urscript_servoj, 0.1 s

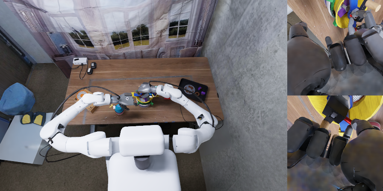R joints -28 -53 -42 -120 -34 14 37, 457 -1 185, 7 10 -99, -72 -69 -12, 2, tips -42 -161 225, -44 -169 227, -17 -148 130, 6 -146 128, 25 -145 122. L joints 25 81 40 -131 35 -41 -9, 345 73 234, 28 -8 -96, 38 -90 18, 50, tips -84 136 220, -84 197 220, -37 148 124, -17 150 123, 3 155 118. Camera -130 -5 1335, 46 -2 -89, -5 -100 -1
servoj([-0.4942, -0.9291, -0.7355, -2.0935, -0.5857, 0.2469, 0.6467]) # right
rq_move(249) # right
set_thumb([-0.042, -0.161, 0.225]) # right
set_index([-0.044, -0.169, 0.227]) # right
set_middle([-0.017, -0.148, 0.130]) # right
set_ring([0.006, -0.146, 0.128]) # right
set_little([0.025, -0.145, 0.122]) # right
servoj([0.4385, 1.4088, 0.7021, -2.2812, 0.6124, -0.7077, -0.1544]) # left
rq_move(118) # left
set_thumb([-0.084, 0.136, 0.220]) # left
set_index([-0.084, 0.197, 0.220]) # left
set_middle([-0.037, 0.148, 0.124]) # left
set_ring([-0.017, 0.150, 0.123]) # left
set_little([0.003, 0.155, 0.118]) # left

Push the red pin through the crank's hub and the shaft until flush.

servoj([-0.4889, -0.9318, -0.7344, -2.0807, -0.5814, 0.2582, 0.6424]) # right
rq_move(255) # right
set_index([-0.044, -0.170, 0.227]) # right
rq_move(111) # left
set_thumb([-0.084, 0.137, 0.220]) # left
